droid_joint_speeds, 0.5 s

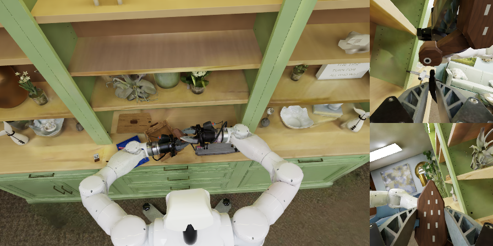R joints -18 -37 -1 -80 99 -6 67, 450 2 318, 0 99 17, 95 5 -30, 40. L joints 22 -44 8 -74 -93 -17 -59, 467 -26 212, 9 -99 8, -96 -7 27, 9. Camera -85 4 1265, 54 -2 -84, -7 -100 -2

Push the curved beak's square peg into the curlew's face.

[-0.01, -0.02, 0.00, 0.02, 0.00, -0.01, 0.02, 1.00, 0.06, -0.02, -0.02, -0.01, -0.07, -0.03, 0.01, 1.00]
